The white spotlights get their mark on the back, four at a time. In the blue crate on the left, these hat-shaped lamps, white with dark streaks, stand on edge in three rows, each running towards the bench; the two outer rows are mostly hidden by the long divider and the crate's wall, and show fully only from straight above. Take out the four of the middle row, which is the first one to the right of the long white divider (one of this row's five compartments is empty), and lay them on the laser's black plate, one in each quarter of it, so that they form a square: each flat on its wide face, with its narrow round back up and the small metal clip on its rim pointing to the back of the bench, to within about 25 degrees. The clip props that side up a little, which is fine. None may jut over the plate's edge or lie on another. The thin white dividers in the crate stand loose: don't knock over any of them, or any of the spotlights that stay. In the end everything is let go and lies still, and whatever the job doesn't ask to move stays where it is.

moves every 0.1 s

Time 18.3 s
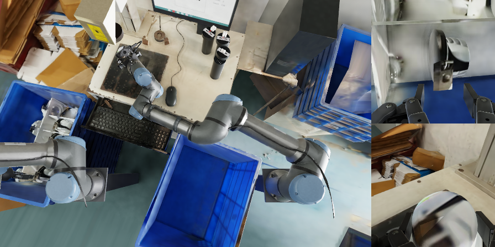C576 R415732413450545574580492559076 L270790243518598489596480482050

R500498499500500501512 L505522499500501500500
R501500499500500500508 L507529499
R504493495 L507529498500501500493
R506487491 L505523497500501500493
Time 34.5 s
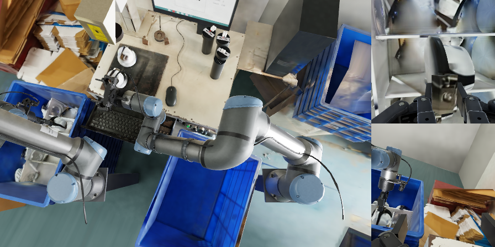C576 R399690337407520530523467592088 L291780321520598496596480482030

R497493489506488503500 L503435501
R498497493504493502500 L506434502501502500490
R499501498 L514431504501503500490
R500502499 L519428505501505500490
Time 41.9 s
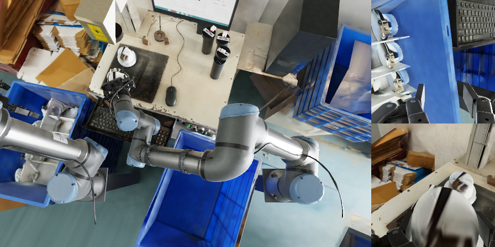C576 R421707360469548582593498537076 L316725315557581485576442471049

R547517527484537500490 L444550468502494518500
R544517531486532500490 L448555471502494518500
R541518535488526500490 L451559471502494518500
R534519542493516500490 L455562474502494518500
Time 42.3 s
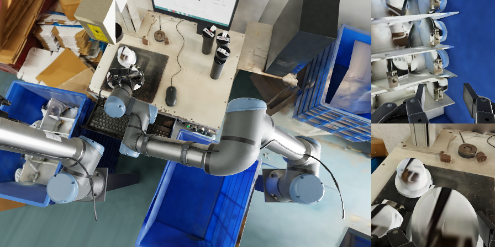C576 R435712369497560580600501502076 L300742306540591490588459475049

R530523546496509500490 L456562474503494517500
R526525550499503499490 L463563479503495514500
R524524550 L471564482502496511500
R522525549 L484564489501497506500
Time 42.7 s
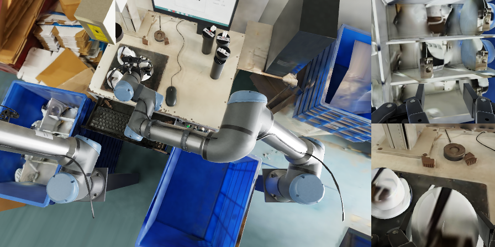C576 R446720388504563578600501494076 L285767298521598496596479480049

R522525547 L491564493500498503500
R517524538 L498556498
R514524530 L499548499
R507521517 L500530499
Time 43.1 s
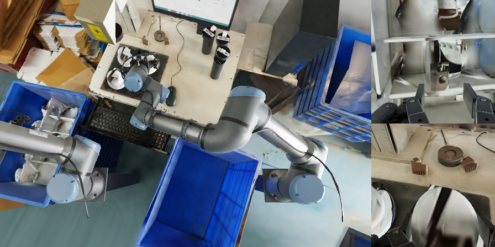C576 R452728401504563578600501494076 L284786297519598496596480481049

R505518511 L500519499
R502512505 L500507499
R502509504 L500504499
R501505502
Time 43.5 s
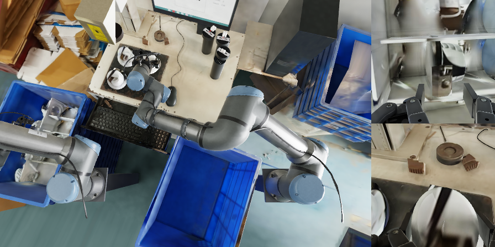C576 R452731403504563578600501494076 L284789297520598496596480481049

R500504501
R500503501
R501503501
R501504501
R501503501
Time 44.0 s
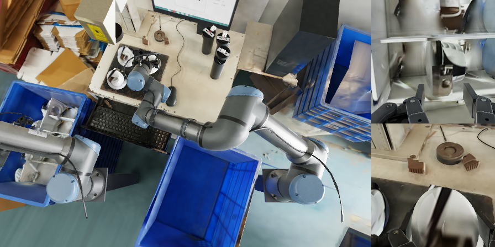C576 R452732403504563578600500494076 L284790297520598496596480481049

R501502500
hold
R500501500
R500501500
R500502500
R500503500
R500503500
R500503500
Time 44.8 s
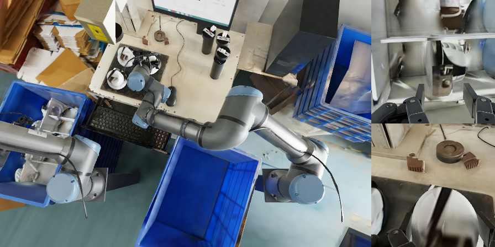C576 R453733403504563578600500494076 L284790297520598496596480481049

R500503500
R500504500
R500503500
R500503500
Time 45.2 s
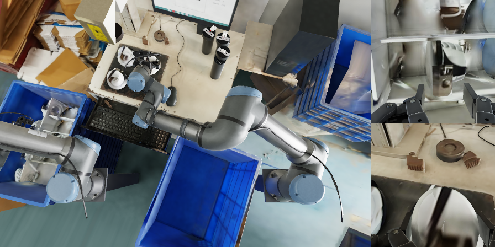C576 R453733403504563578600500494076 L284790297520598496596480481049

R500503500
R500503500
R500503500
R500503500
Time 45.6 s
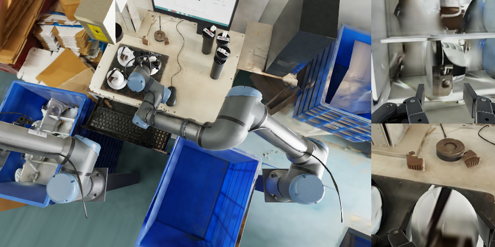C576 R452734403504563578600500494076 L284790297520598496596480481049

R500503500
R500504500
R500500500
hold
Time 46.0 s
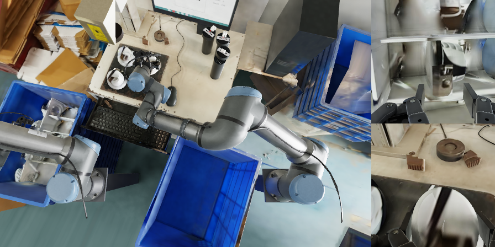C576 R452734403504563578600501494076 L284790297520598496596480481049

R500499500
R500498500
R500497500
R500497500
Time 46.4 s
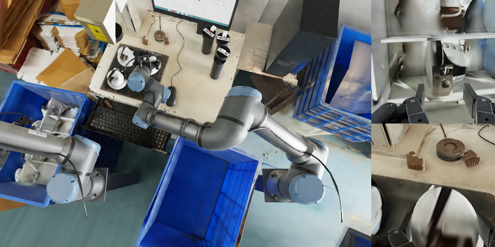C576 R452734403504563578600500494076 L284790297520598496596480481049

R500498500
R500498500500500501514 L501504500
R500497500500500501512 L502509499
R500497499500500500512 L504518498
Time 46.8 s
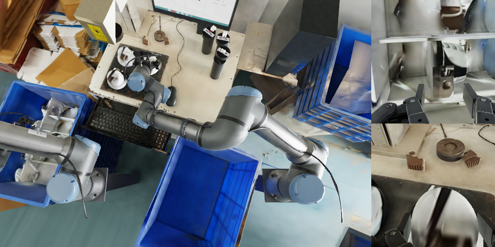C576 R452734403504563577600501494084 L284791297519598496596480481049

R500496499500500500508 L506524498
R499491494 L506524498500500500494
R498484490 L504518499500500500494
R497476482 L503510500500500500494
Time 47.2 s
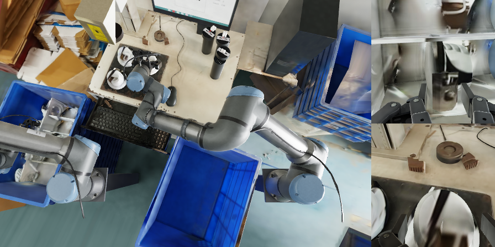C576 R452730401504563577600500494088 L286799296519598496596480481043

R497471478 L502506500
R490467470501496499500 L501502500500500500460
R484468466501492498500 L501501500500500500460
R472471458502485496500 L500500500500500500460
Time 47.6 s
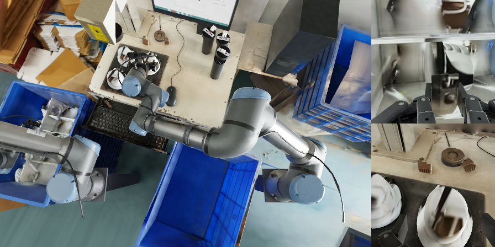C576 R450720393502563578600499498088 L286800296519598496596480481031

R465473455502481495500 L500499500500500500469
R458476451502477493500 L500499500500500500469
R457477451502476493500 L500498500500500500469
R459479453505475495500 L500497500
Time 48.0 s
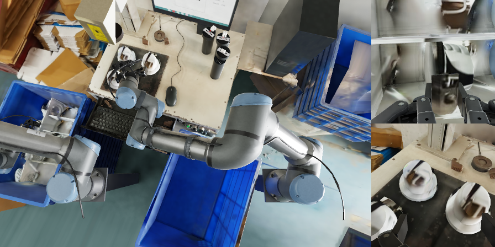C576 R434710374484561578596491528088 L286800296519598496596480481031

R461479456507474498500 L500496500
R466481462510473501500 L500489500
R469481466511472503500 L500483500
R473483469512472505500 L500468500
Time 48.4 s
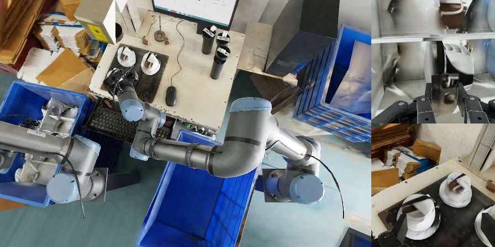C576 R422703361457551574582486556088 L286796296519598496596480481031

R473482469513471505500 L500459500
R473483469513471506500 L499445501
R473485469513471505500 L499441501
R474487470513472505500 L502435502
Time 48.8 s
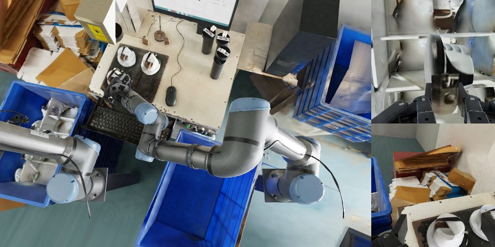C576 R412696350429536561558481579088 L286777296519598496596480481031

R474487470513472505500 L506434503501501500490
R475487470513472506500 L514432507501503500490
R475486471513472506500 L519431511501505500490
R478488475512475505500 L528431516500506498490
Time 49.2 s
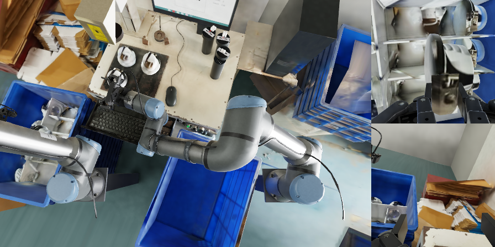C576 R403690339410522537530470591088 L291753298520598496595480478031

R481490478510479504500 L533432518500506497490
R488495486506487502500 L540436523500506493490
R493498492503492501500 L544439525500506491490
R498501498 L548443528499506488490
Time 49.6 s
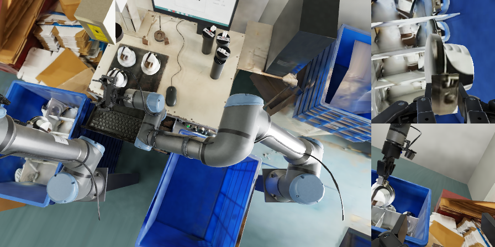C576 R399687334404517523515464592088 L306730306529596494591471471031

R499502499 L551444528498506487490
R500503500 L553448530498506486490
R500503500 L554449530498506485490
R500503500 L558456531498505481490
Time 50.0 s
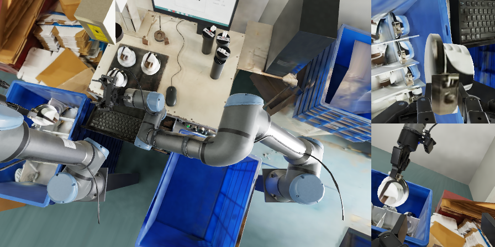C576 R399688334404517522515464592088 L325712316545589489582454465031

R500502499 L561461532497505478490
L566469533496505474490
L568472533496505472490
L569475533496505470490
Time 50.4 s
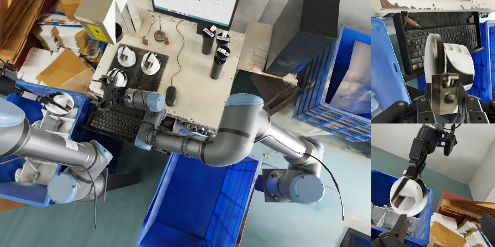C576 R399688334404517522515464592088 L348700328570569481561429464031

L568475533496505471490
L559479529496505475490
L550482525497504479490
L531489515498502486490
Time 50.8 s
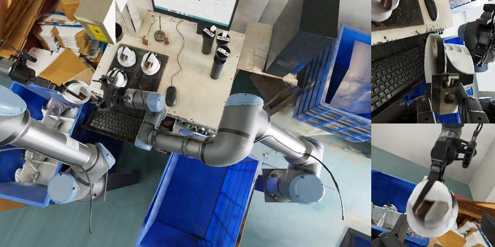C576 R399688334404517522515464592088 L368693338586544475534413465031

L519493509499501491490
L507497503499500497490
L504499502
hold
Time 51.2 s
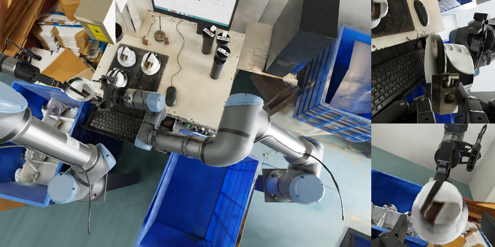C576 R399688334404517522515464592088 L372691339588540474530411466031

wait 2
R496501501
R492502502
R481504505
R474505507500498500500
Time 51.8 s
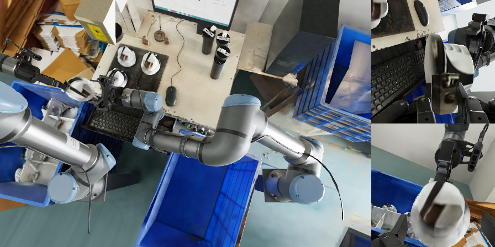C576 R395689335404517522515464592088 L372691339588540474530411466031

R469506507
R470506507
R475505507
R478504505
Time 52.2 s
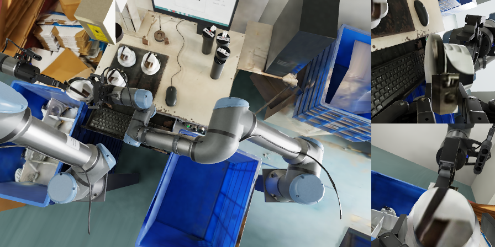C576 R386691337404517520513464592088 L372691339588540474530411466031

R487503503
R492501502
R497500501500500500460
R498499500500500500460
